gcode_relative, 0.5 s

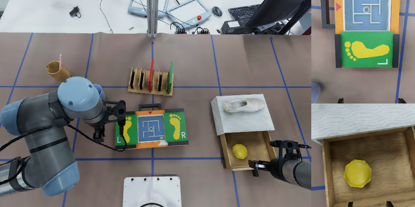R 176 -452 116, 14 0 -99, -10 -99 -1, 57. L 334 193 196, -1 11 -99, -100 -5 0, 88. Camera 191 -3 820, 35 -2 -94, -2 -100 2

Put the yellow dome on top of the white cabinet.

T1 G91 G1 X11.6 Y7.0 Z-0.6 A-0.1 B2.6 C-2.0 S70.7
